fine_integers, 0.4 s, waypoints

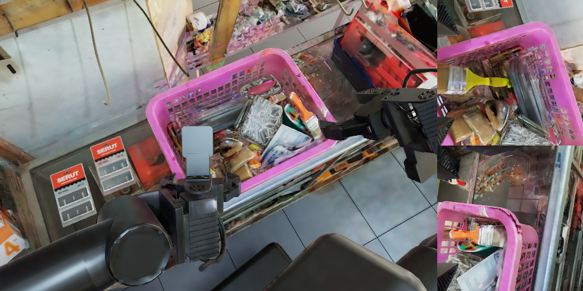R 300 -362 207, 58 -6 -81, 0 100 -8, 103. L 352 -30 185, 43 -26 -86, -55 -83 -3, 103. Camera 179 48 840, 30 -21 -93, -58 -82 0
30014,-36177,20673,-265,25159,-971,10300,35218,-3027,18539,27903,-8527,7630,10288

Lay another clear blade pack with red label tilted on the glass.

30032,-36182,20693,-265,25153,-972,10300,34831,-3340,18402,27822,-8864,7471,10300
